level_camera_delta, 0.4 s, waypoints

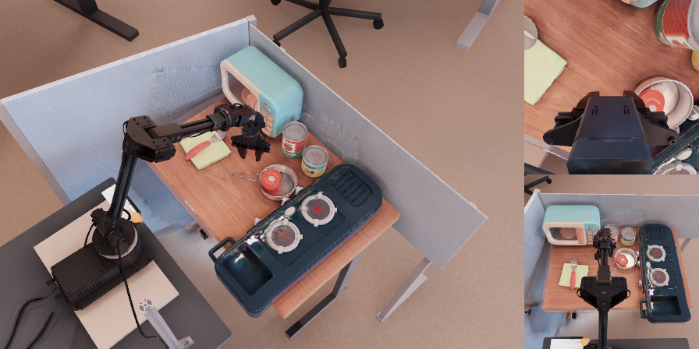R -25 998 676, 2 100 0, 97 -2 -25, 28. Camera 1068, 0 85 52, 100 0 0

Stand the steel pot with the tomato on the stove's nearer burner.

R612506451499460501499
